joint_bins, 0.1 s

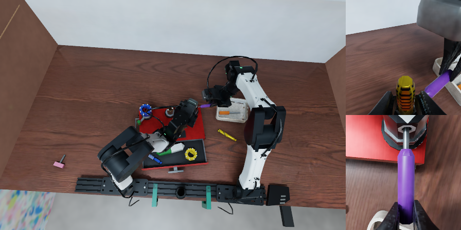R joints 8 126 105 -72 -26 -98, 399 -120 98, -11 41 -90, 97 25 0, 13. L joints -44 102 36 49 -13 -7, 366 -26 134, 85 -45 -28, -46 -89 6, 15. Camera -15 52 931, 38 1 -92, 7 -100 1

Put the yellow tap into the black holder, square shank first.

128 129 129 126 126 128 0 128 127 128 127 128 128 0
